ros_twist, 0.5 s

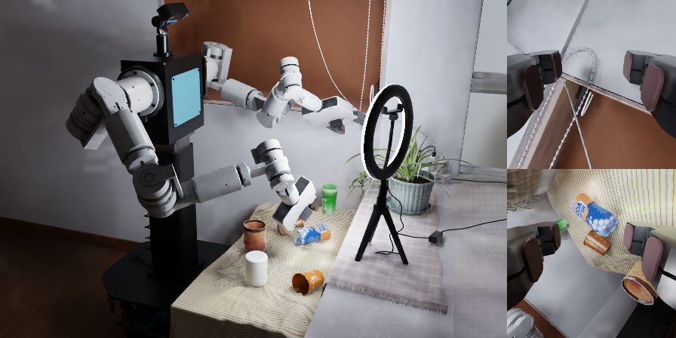R 540 -56 148, -5 79 -62, -44 -57 -69, 101. L 623 392 372, 36 82 -44, -91 21 -36, 102. Camera 935 -1682 943, -32 88 -34, 94 34 0

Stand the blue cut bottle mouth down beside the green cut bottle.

right_twist: {linear: {x: -0.057, y: 0.086, z: -0.123}, angular: {x: -0.65, y: -0.75, z: 0.68}}
right_gripper: {position: 0.101}
left_twist: {linear: {x: 0.000, y: 0.000, z: 0.000}, angular: {x: 0.00, y: 0.00, z: 0.00}}
left_gripper: {position: 0.101}
